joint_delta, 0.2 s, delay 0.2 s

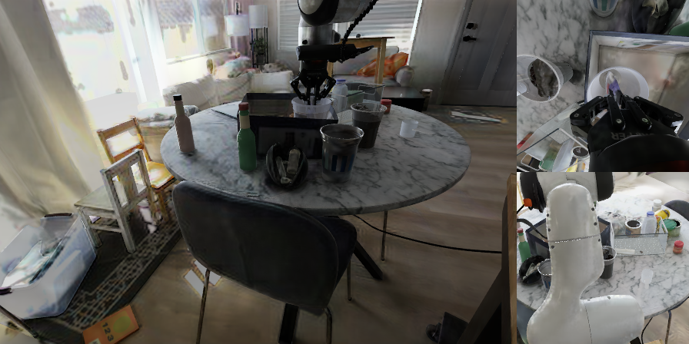R joints -3 30 -8 -101 5 132 35, 652 -117 117, 0 -1 -100, 76 66 -1, 14. Camera 271 570 332, 58 -65 -49, -76 -64 -4

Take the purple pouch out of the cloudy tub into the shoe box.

R496493504491502501499486
